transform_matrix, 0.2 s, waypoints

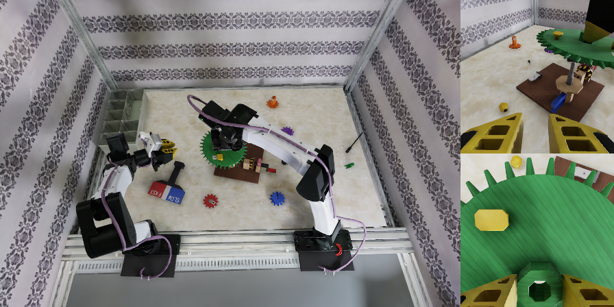R 295 39 199, 32 14 -94, 12 -99 -11, 30. L 295 221 186, 46 -87 -20, -88 -47 1, 17. Camera -177 22 957, 50 0 -87, -2 -100 -1
right matrix: 0.939 0.124 0.321 0.295 0.081 -0.986 0.143 0.039 0.334 -0.108 -0.936 0.199; gripper: 0.030
left matrix: 0.099 -0.884 0.458 0.295 -0.174 -0.468 -0.866 0.221 0.980 0.006 -0.200 0.186; gripper: 0.017

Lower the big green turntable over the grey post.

right matrix: 0.955 0.123 0.271 0.309 0.115 -0.992 0.044 0.020 0.274 -0.011 -0.962 0.171; gripper: 0.018
left matrix: 0.100 -0.883 0.459 0.295 -0.175 -0.470 -0.865 0.221 0.979 0.006 -0.202 0.186
